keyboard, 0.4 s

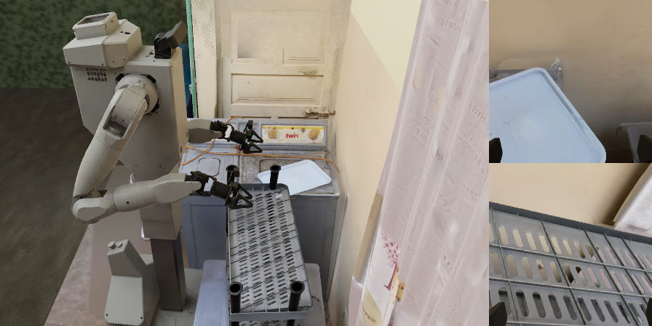R 19 1104 1356, 93 35 -10, 1 -30 -95, 89. L 77 1166 1852, 93 36 -9, -10 1 -100, 89. Camera 1704, 0 56 83, 100 0 0

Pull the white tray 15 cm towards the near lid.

L> d4 f34 w12 e2 j5 x16
